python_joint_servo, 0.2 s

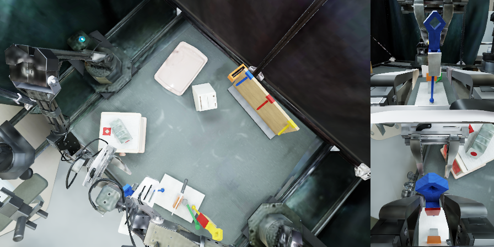R joints 25 13 -12 -5 58 12, -219 18 231, -14 47 -87, 96 28 -1, 22. L joints -56 25 32 109 86 -148, -229 69 178, 26 -96 13, -96 -26 0, 45. Camera -29 -15 885, 11 10 -99, 69 -72 0
right.servo_j([0.438, 0.227, -0.209, -0.089, 1.019, 0.204])
right.gripper.move(0.022)
left.servo_j([-0.982, 0.430, 0.553, 1.896, 1.493, -2.580])
left.gripper.move(0.045)

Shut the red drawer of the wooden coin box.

right.servo_j([0.438, 0.186, -0.140, -0.099, 0.969, 0.221])
right.gripper.move(0.000)
left.gripper.move(0.046)
